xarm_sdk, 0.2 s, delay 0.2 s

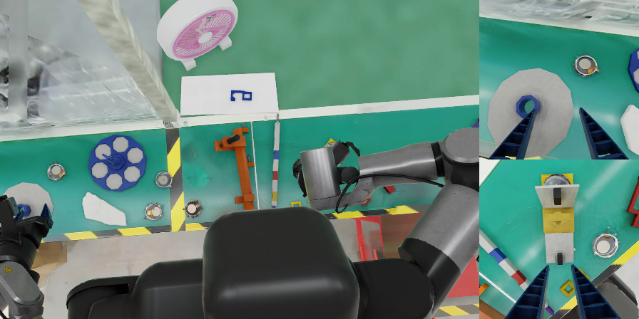R 239 -198 73, 12 -12 -98, -69 -72 0, 30. L 219 547 58, 65 15 -74, 21 -98 -1, 59. Camera 129 3 1147, 17 -1 -99, -8 -100 0
right.set_servo_cartesian([239.2, -198.3, 73.4, 180.0, -10.0, -44.0])
right.set_gripper_position(256)
left.set_servo_cartesian([219.1, 547.3, 58.0, -179.4, -42.0, 11.7])
left.set_gripper_position(499)

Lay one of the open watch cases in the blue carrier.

right.set_servo_cartesian([239.1, -198.1, 73.2, 180.0, -10.0, -44.0])
right.set_gripper_position(254)
left.set_servo_cartesian([256.2, 353.8, 35.7, -180.0, -34.9, -13.3])
left.set_gripper_position(506)
